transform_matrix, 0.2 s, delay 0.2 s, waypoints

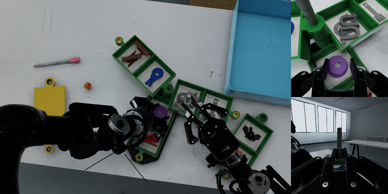R 384 -90 193, 67 72 16, 73 -68 1, 21. L 386 -25 41, 41 -45 -79, -74 -68 1, 47. Camera 174 -2 1019, 25 3 -97, 11 -99 0
right matrix: -0.119 0.733 0.670 0.384 -0.112 -0.681 0.724 -0.090 0.987 0.011 0.163 0.193; gripper: 0.021
left matrix: 0.542 -0.735 0.408 0.386 -0.579 -0.678 -0.453 -0.025 0.610 0.010 -0.793 0.041; gripper: 0.047

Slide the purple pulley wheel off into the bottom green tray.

right matrix: -0.083 0.699 0.710 0.386 0.050 -0.709 0.703 -0.105 0.995 0.094 0.024 0.185; gripper: 0.000
left matrix: 0.535 -0.740 0.407 0.383 -0.579 -0.672 -0.461 -0.019 0.615 0.011 -0.789 0.079
